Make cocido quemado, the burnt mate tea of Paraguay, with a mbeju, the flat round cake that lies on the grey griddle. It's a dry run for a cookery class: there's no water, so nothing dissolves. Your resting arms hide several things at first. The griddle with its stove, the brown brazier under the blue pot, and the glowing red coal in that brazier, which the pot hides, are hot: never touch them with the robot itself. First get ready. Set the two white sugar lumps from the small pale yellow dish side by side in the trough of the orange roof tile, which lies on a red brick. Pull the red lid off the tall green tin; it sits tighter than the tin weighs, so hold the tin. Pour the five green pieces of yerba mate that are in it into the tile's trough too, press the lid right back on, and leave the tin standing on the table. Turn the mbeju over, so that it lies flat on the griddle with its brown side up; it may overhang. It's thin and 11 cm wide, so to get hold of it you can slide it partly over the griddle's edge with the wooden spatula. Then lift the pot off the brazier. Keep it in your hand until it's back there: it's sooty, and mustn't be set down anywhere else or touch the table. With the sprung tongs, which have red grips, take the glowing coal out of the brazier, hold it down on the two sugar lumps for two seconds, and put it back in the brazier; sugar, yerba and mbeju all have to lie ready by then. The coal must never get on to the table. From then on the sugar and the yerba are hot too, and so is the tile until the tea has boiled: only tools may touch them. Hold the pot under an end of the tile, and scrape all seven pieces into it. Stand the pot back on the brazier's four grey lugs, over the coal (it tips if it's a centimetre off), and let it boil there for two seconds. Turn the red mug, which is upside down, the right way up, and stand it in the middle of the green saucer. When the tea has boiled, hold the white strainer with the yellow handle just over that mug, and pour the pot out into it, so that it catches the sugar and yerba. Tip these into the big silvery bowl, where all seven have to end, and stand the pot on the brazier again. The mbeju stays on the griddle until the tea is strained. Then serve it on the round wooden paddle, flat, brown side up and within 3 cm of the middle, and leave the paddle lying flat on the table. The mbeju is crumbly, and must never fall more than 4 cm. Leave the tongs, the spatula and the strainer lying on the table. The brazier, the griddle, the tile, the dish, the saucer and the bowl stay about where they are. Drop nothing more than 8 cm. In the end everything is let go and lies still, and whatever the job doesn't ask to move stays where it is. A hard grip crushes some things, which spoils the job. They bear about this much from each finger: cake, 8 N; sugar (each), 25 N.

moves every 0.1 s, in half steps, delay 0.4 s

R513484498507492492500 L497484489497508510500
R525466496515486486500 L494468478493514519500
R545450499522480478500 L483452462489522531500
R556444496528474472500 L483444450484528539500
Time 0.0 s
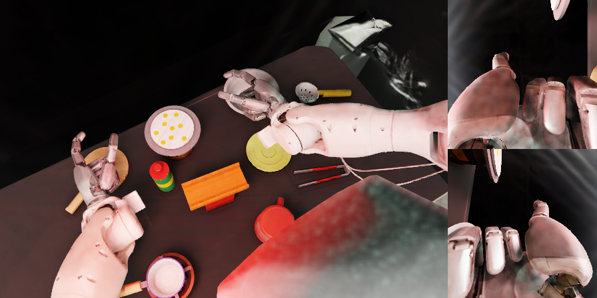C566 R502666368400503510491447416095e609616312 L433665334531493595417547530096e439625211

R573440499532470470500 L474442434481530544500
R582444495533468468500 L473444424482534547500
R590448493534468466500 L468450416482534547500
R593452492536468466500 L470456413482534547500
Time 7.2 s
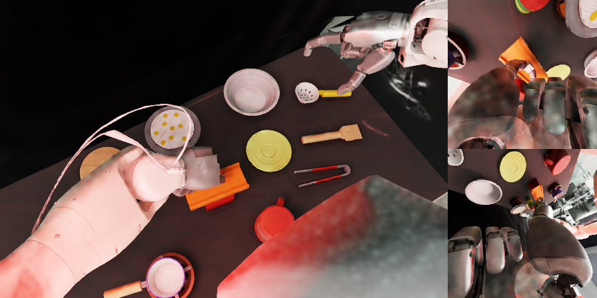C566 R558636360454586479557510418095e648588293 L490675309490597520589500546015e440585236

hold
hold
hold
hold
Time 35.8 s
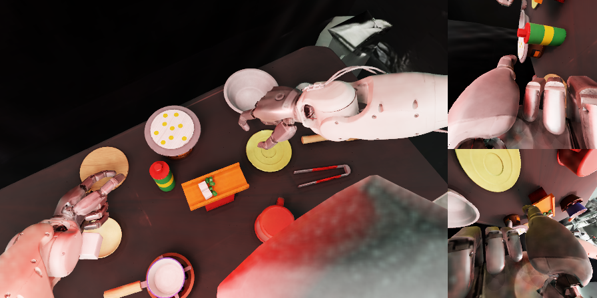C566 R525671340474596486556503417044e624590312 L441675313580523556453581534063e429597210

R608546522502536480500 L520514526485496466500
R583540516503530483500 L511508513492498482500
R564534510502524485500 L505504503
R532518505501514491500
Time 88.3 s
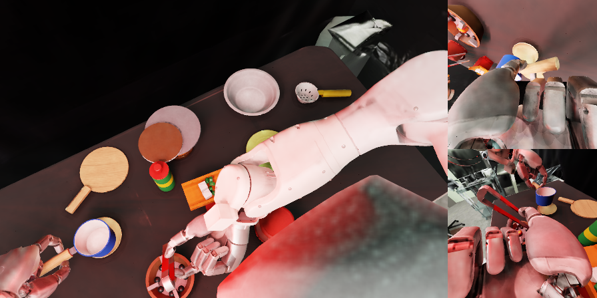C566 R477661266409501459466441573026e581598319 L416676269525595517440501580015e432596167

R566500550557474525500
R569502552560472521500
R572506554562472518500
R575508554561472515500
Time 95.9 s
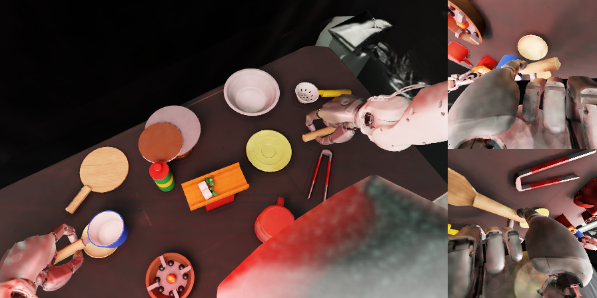C566 R563689349474596489532498405017e624577311 L425676275524595518445498584015e432599170

R409432449489502547490 L569530533503506502490
R410432447488500544490 L555520525
R410432447488496544490 L528510512
R412432444487494541490 L510504503
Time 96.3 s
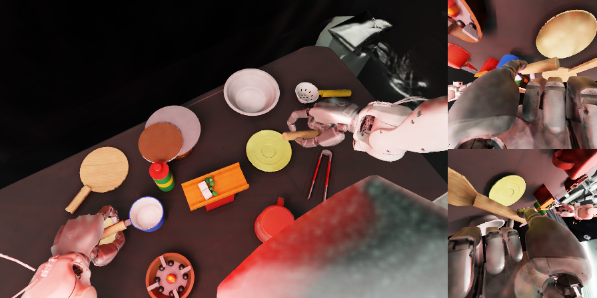C566 R545675341439578484528503404017e631581308 L443684287523595519452494587015e431609179

R413434442486494540490
R413434439485492542490e474552513
R418440438482488543490e474564508
R428446441480488542490
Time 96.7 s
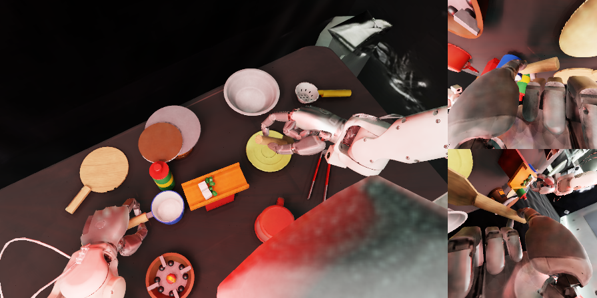C566 R525659330417551478528504404017e629586309 L452688291523595520454493588015e432614184

R445462451482488534490
R461474461484488528490
R480488479491494516490e494538494
R495498492e507522492
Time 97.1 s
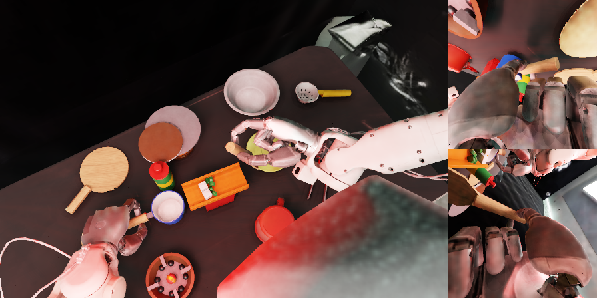C566 R507645318407519467534502406017e623596312 L452688291523595520454493588015e432614184

R503504499
hold
hold
R498512499500502496490 L513502505503502499490
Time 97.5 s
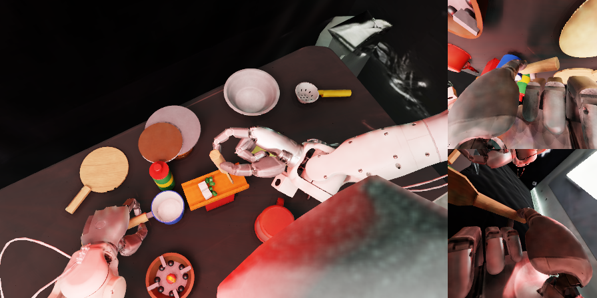C566 R500640311408501461539500408017e618604313 L452688291523595520454493588015e432614184

R498522499498504492490 L525504512
R498528499 L538502515
R500532500e504538486 L542500515
R493528496e505544484 L524500510
R490526494 L508500502
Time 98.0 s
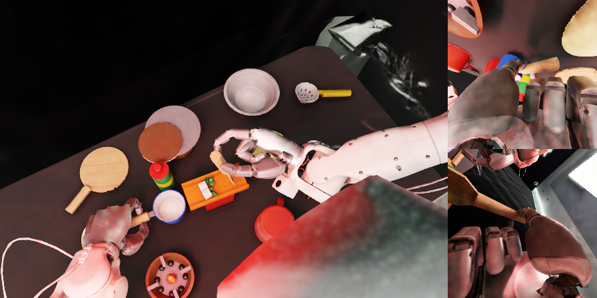C566 R500642311407503462538499407017e619606312 L454688292523595521454492588015e432615184

R478510490
R472502488
R470500487e486530492
R470500487e491536488
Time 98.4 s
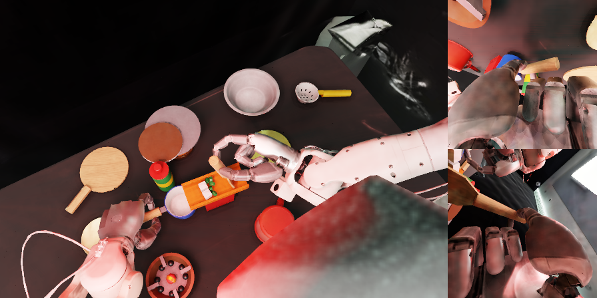C566 R499648311407504463537498407017e618611311 L460689294523595521454492589015e433617187

R471504485
R469502486
R470500487
R472500488e484528491
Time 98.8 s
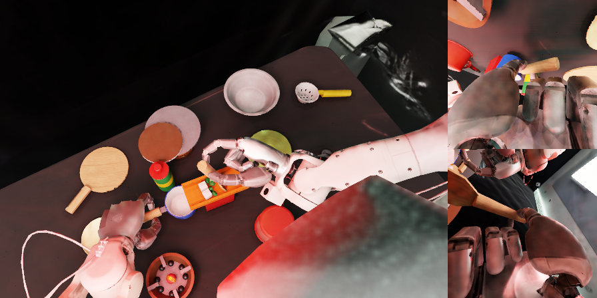C566 R494648309407504463537498407017e615615310 L460689294523595521454492589015e433617187

R476500490e489530487
R480504491
R480500491
R480500491
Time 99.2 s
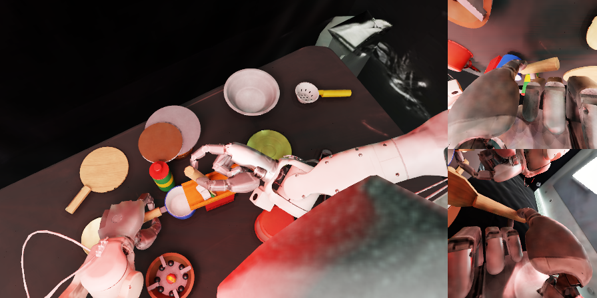C566 R487649306407504463537498407017e611619310 L460689294523595521454492589015e433617187

R480500491e489520491
R480500491e490522489
R482502492
R482500492
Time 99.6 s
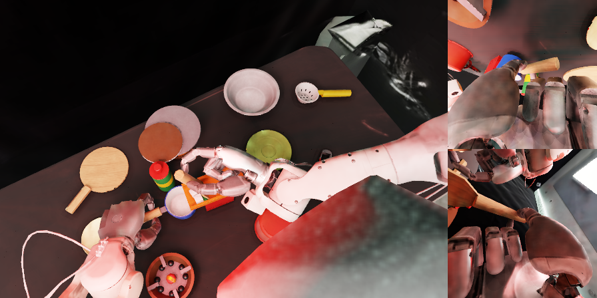C566 R483649304407504463537497407017e608623309 L460689294523595521454492589015e433617187

R482500492
R480500491
R479500492e488522488
R479498492e490526485
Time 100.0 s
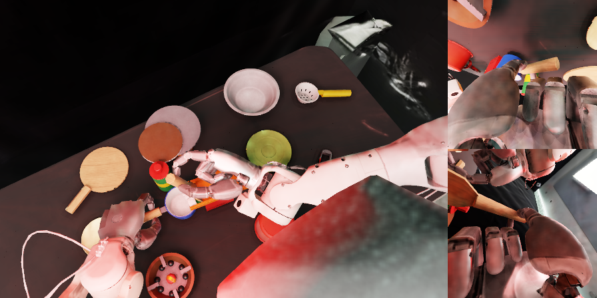C566 R479649302407504463537497407017e605626308 L460689294523595521454492589015e433617187

R491488495
R503474499
R513462505
R518452508
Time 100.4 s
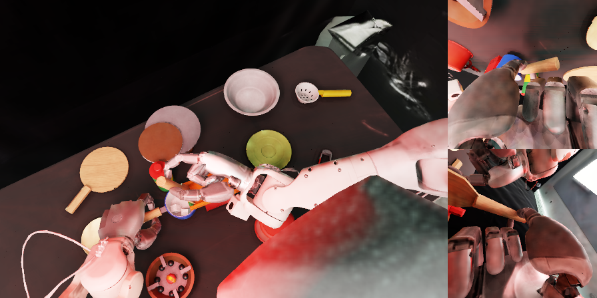C566 R475649301407504463537498407017e602628307 L460689294523595521454492589015e433617187

R512470507e520496498
R502492504e509508493
hold
hold
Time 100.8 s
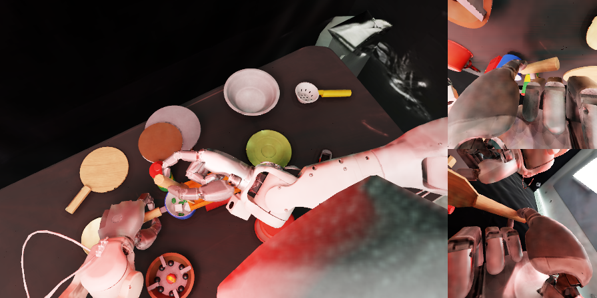C566 R476642301407504463537497407017e604627307 L460689294523595521454492589015e433617187

hold
hold
hold
hold
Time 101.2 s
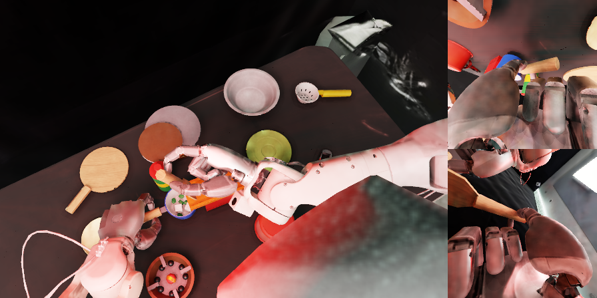C566 R476640302407504463537498407017e606626307 L460689294523595521454492589015e433617187

R523504511505500491490 L481500493
R545508522509498480490 L464500486
R573516538514498469490 L458492480501502498490
R590522548515498462490 L462484478501504498490
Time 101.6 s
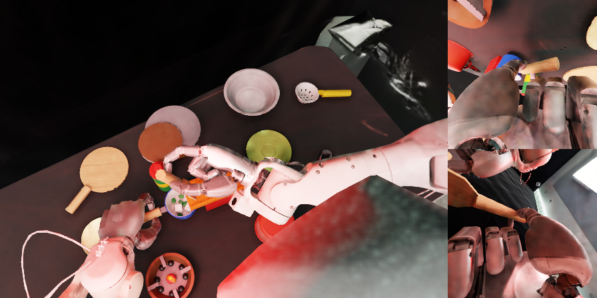C566 R476640302407504463537498407017e607625307 L460689294523595521454492589015e433617187

R601532557515500462490 L472458460500514500490
R606540560516502465490 L486436445500522500490
R606546560516502465490 L490432427500528500490
R604548559516502465490 L496434412500532500490
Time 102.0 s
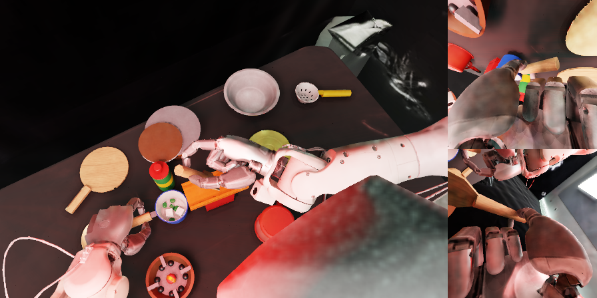C566 R488643306410523462539498408017e617617308 L453688291524595520455492589015e432613183

R603552558515502467490 L501456408499536502490
R601554557512502468490 L508476412502538501490
R599556556513504466490 L514500434500534500490
R598558555515504467490 L513518454500528500490
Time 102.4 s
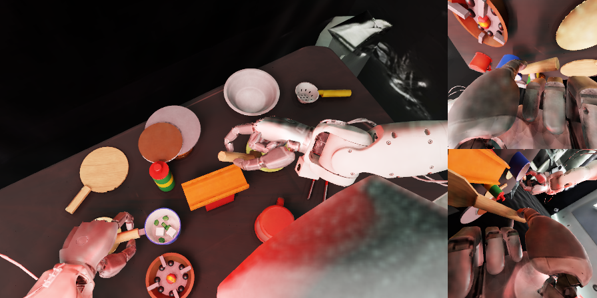C566 R509651318420550466538498408017e633604304 L451675278528595516472492596015e431602172

R596562554515504467490 L509512477500516500490
R596564554513504466490 L503502495
R593566555512506463490
R590570553513506461490
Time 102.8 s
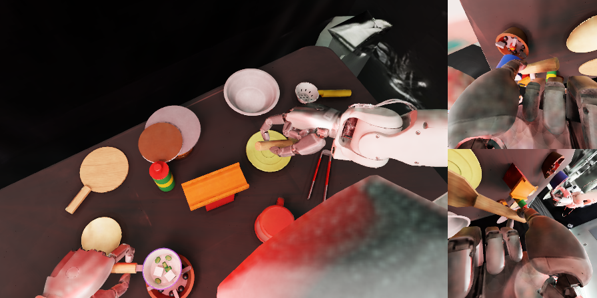C566 R531663330435571474536498407017e642598298 L453672262530595508498492600015e433593163

R581570548513506461490
R572568543513506461490
R555554532511504469490
R541544524508504475490
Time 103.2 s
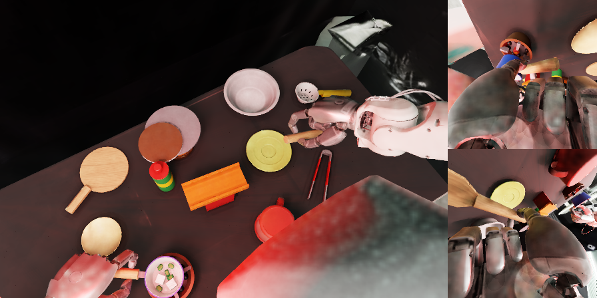C566 R551678342456588484532499405017e645596295 L454673260531595507503492600015e433593163

R521524512504502486490
R502506501
hold
hold
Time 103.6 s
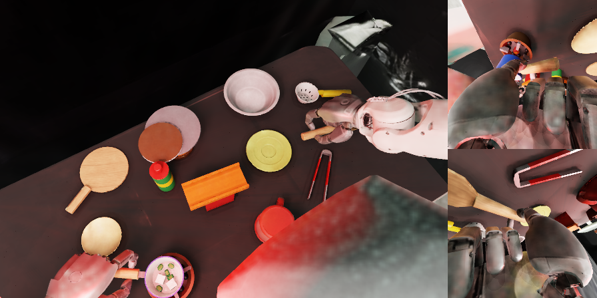C566 R565691350480598494528500404017e643597297 L454673260531595507503492600015e433593163

hold
R502508501500502504490 L499506497499500497490
R503516502499504509490 L499512497500500496490
R503528499 L501518498
R501536498 L500520500
R498522499500498500532 L500522500
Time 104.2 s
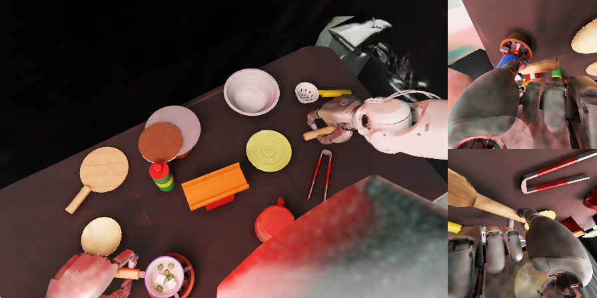C566 R566693351483598495528500404017e642598298 L454673260531595507503492600015e433593163

R498506499500498500532 L500522500
R500500500500500500525 L500512500500498500534
R500500500500500500505 L500504500500498500534
L500500500500500500525
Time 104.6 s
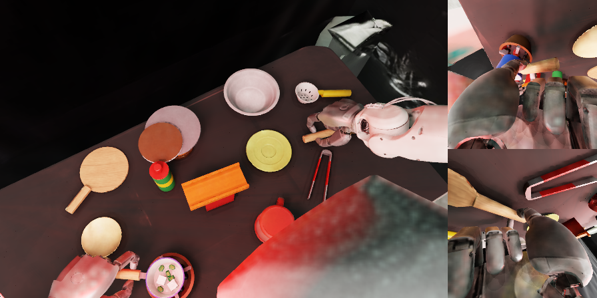C566 R567698351480598495526500404018e641600298 L454676260533594507503492600015e433595164

hold
hold
hold
hold
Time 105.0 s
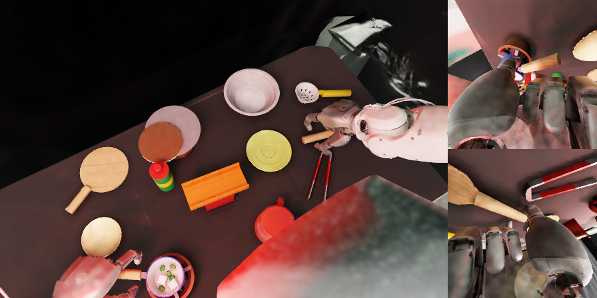C566 R567698351480598495527500404044e641601299 L454679260533594507502492600042e433596165

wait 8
R500482500 L500476500
R500464500 L500452500
R501458503 L525450512495496504509
R502460501 L553456524491492507509
R502476501 L584468538489496510516
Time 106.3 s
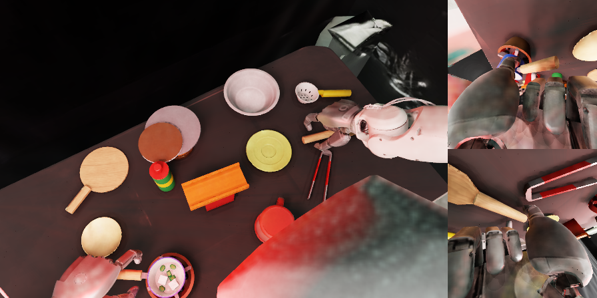C566 R567698351480598494527500404045e641600298 L454678260533594507502492600044e433595165

R503494502 L607480547488500512513
L618486548491510511517
L619490549494518510511
L619496549497528510515
